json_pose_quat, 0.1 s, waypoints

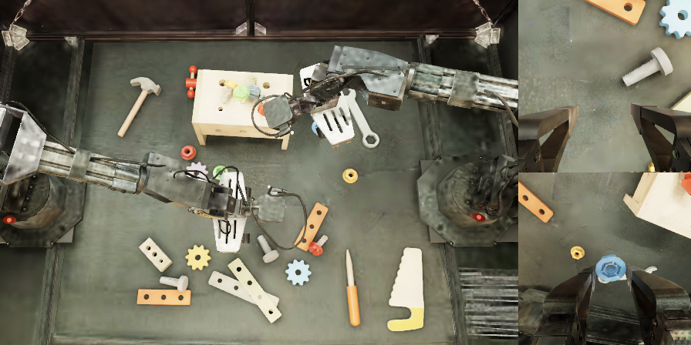R 114 -139 169, 0 -1 -100, 94 33 -1, 33. L -51 10 54, 0 -34 -94, -100 5 -1, 54. Camera -221 -16 932, 30 0 -95, 0 -100 0
{"right": {"position": [0.114, -0.139, 0.169], "rotation": [0.001, 0.580, 0.815, -0.005], "gripper": 0.033}, "left": {"position": [-0.051, 0.010, 0.054], "rotation": [0.122, 0.680, -0.713, 0.125], "gripper": 0.054}}

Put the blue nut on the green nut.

{"right": {"position": [0.102, -0.085, 0.180], "rotation": [0.001, 0.508, 0.862, -0.003], "gripper": 0.000}, "left": {"position": [-0.085, -0.020, 0.061], "rotation": [0.131, 0.657, -0.732, 0.123]}}
